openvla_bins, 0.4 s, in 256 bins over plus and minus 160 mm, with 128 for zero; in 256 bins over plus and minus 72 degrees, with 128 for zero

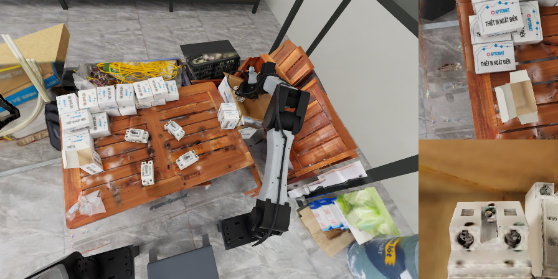R 155 -241 918, -48 -9 87, 87 9 49, 30. L -366 -36 271, -24 -4 97, 96 -15 23, 98. Camera 583, 15 -44 -88

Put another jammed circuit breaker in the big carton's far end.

128 128 128 128 128 128 0 128 128 128 128 128 128 255
